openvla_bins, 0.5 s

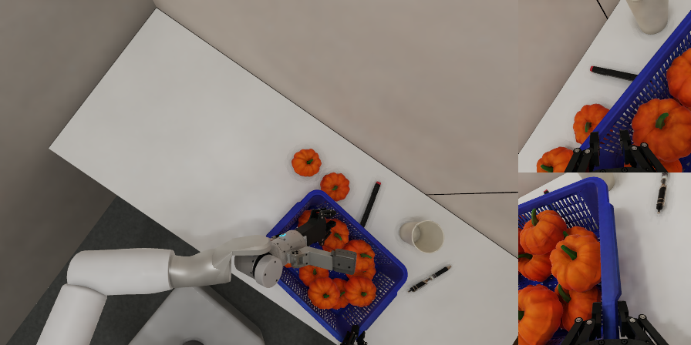R 256 411 891, 34 -68 65, 68 66 33, 17. L 181 115 863, 70 -28 66, 7 94 33, 23. Camera 1012, 0 -8 -100

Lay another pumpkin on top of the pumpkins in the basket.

128 128 128 128 128 128 0 105 77 136 84 140 81 85
